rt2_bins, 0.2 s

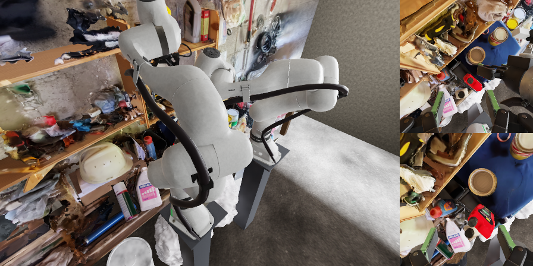R 295 15 372, 46 4 -89, -61 -72 -34, 86. L 300 130 583, 37 -30 -88, -64 -77 0, 60. Camera -425 614 976, 54 -52 -66, -69 -72 0

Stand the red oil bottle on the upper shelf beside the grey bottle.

0 116 142 92 106 121 161 0 129 128 128 129 128 128 75
